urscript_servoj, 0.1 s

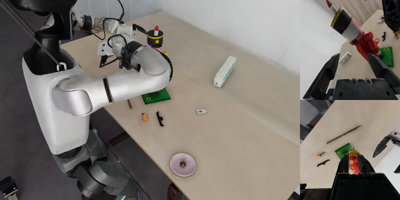R joints -99 -40 65 -29 9 46 66, 245 52 163, 27 34 -90, 55 71 43, 19. L joints -83 75 -104 27 -49 -64 -24, 340 110 192, 38 -91 -16, -63 -12 -76, 69. Camera -66 -547 624, 40 61 -69, 83 -56 0
servoj([-1.7326, -0.7032, 1.1389, -0.5035, 0.1489, 0.7971, 1.1528]) # right
rq_move(195) # right
servoj([-1.4469, 1.3013, -1.8080, 0.4644, -0.8549, -1.1254, -0.4167]) # left
rq_move(35) # left

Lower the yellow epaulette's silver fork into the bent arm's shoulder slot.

servoj([-1.8670, -0.7841, 1.1909, -0.5035, 0.0482, 0.7110, 1.2243]) # right
rq_move(233) # right
rq_move(33) # left
